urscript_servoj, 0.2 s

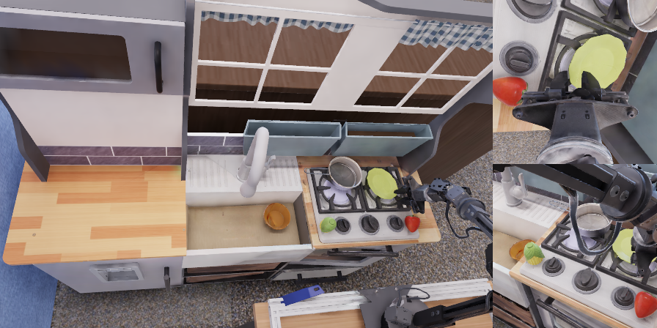R joints -24 5 34 25 35 27, 306 -86 66, 37 10 -92, 86 33 39, 19. Camera -11 497 814, 47 -19 -86, -8 -98 18
servoj([-0.4113, 0.0848, 0.5899, 0.4380, 0.6125, 0.4764])
rq_move(169)

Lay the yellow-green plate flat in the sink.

servoj([-0.4164, 0.0935, 0.5976, 0.4441, 0.6219, 0.4807])
rq_move(173)
